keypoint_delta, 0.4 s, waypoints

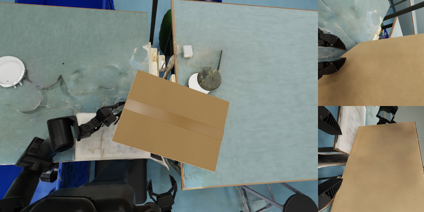R 92 783 -226, -20 14 97, 98 0 20, 94. L -94 789 127, 65 51 56, 63 4 -77, 18. Camera 857, 11 98 16, 99 -11 0

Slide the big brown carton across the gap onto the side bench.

R500500500500500501500500500 L529503475515494479514497490
